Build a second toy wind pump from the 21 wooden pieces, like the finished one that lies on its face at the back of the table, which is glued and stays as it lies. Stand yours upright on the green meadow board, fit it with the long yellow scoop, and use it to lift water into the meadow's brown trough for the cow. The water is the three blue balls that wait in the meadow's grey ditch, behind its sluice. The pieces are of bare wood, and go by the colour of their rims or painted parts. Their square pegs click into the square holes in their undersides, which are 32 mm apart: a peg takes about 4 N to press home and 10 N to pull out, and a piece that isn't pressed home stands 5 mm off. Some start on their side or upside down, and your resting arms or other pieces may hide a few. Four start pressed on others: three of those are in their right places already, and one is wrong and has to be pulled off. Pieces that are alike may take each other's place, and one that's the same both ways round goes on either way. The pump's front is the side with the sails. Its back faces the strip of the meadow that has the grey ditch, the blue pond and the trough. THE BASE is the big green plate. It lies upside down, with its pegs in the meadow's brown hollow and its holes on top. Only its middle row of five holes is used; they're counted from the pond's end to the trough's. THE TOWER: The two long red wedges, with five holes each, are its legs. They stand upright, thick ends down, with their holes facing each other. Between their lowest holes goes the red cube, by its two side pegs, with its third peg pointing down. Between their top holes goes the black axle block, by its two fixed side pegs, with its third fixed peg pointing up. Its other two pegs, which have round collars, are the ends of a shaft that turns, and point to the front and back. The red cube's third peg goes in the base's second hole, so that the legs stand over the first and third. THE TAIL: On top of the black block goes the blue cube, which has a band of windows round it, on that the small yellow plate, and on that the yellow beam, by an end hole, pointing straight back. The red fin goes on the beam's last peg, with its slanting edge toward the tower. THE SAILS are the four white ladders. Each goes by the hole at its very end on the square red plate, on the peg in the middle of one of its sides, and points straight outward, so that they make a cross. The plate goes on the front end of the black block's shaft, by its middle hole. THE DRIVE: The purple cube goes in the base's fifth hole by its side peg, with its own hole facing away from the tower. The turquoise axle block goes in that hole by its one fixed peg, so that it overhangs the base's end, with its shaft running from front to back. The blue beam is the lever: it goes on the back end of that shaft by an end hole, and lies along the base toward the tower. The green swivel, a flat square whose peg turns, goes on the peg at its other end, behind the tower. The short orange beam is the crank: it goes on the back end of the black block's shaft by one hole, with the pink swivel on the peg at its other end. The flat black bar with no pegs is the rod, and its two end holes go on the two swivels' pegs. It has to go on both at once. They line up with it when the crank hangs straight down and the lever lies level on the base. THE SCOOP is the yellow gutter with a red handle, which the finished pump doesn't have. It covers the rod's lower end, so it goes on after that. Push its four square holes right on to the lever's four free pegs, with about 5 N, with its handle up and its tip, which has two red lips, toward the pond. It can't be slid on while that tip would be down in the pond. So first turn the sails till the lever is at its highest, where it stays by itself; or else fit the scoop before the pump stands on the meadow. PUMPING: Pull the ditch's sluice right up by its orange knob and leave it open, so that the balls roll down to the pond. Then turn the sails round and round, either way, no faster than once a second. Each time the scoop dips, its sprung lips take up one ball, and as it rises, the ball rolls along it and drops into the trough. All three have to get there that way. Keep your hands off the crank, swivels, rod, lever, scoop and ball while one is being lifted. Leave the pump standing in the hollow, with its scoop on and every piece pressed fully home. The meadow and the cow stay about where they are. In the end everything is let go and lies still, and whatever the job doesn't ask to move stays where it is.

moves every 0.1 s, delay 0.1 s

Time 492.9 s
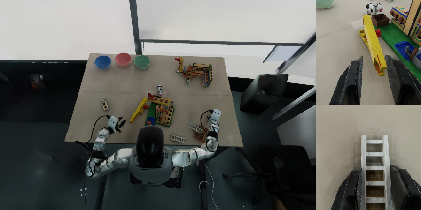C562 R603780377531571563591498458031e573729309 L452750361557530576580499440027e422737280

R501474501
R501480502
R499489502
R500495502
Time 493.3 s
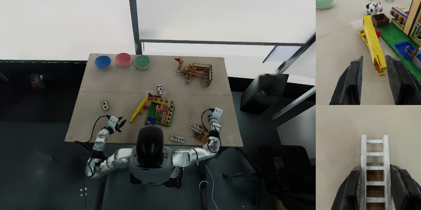C562 R603775377531571563590498457031e574726308 L452750361557530576580499440027e422737280

R500494503
R502495502
R502495502
R501496502
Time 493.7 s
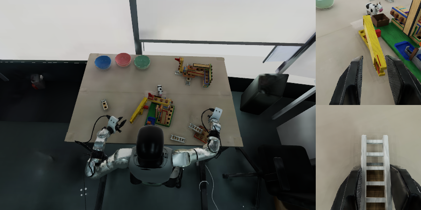C562 R603774377531571563590498457031e574726308 L452750361557530576580499440027e422737280

R501497502
R501498501
R501498501
hold
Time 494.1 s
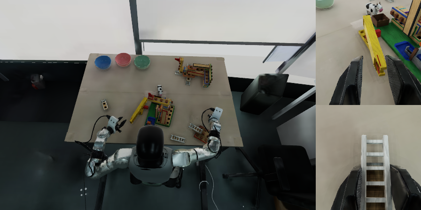C562 R603773378531570564590499457031e575726307 L452750361557530576580499440027e422737280

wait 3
R495492493500503500490
R490483487500505500490
R482482482500505501490
R477485483501504502490
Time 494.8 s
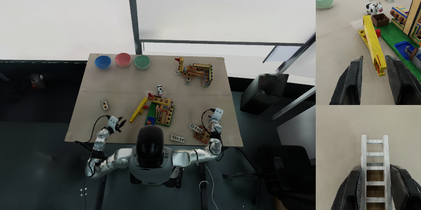C562 R602769373536571561587497452031e576724303 L452750361557530576580499440027e422737280

R479488485502504502490
R485489492503503501490
R489495495503501501490e500509490
R493501494e499513491
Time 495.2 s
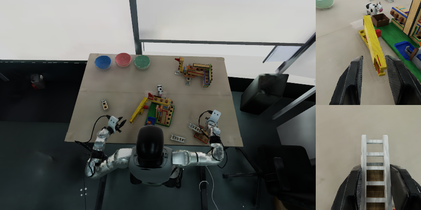C562 R596767368537571560586499448031e578723297 L452750361557530576580499440027e422737280

R496504493
R498502494
R497503494
R497504494
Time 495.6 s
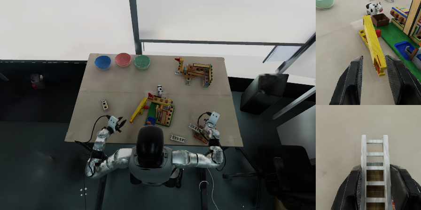C562 R594769366537570561586499448031e577726294 L452750361557530576580499440027e422737280

R497504494e498511493
R497504494e497512494
R499502496
R501500498
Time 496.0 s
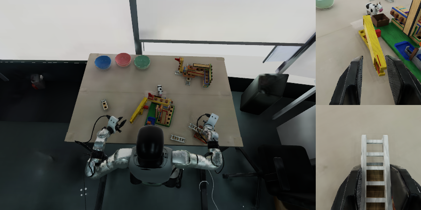C562 R593770364537570561586500448031e577729292 L452750361557530576580499440027e422737280

hold
hold
hold
hold
hold
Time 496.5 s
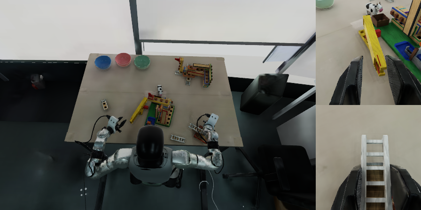C562 R593770364537570561586499448031e576729292 L452750361557530576580499440027e422737280

hold
hold
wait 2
R500503498500501500490
R500505497500502500490
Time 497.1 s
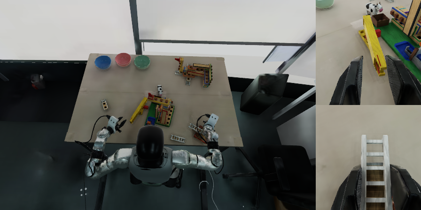C562 R593770364538570561585499448031e576729291 L452750361557530576580499440027e422737280

R500504498
R500502498
R499503497500501499490
R498503497
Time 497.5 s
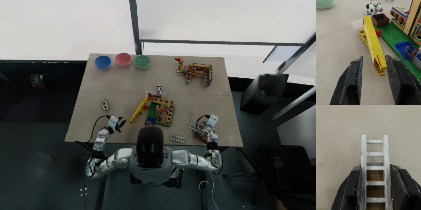C562 R593772362539570560585499447031e576730291 L452750361557530576580499440027e422737280

R498501498
R499500499
Re498505499
Re498505500
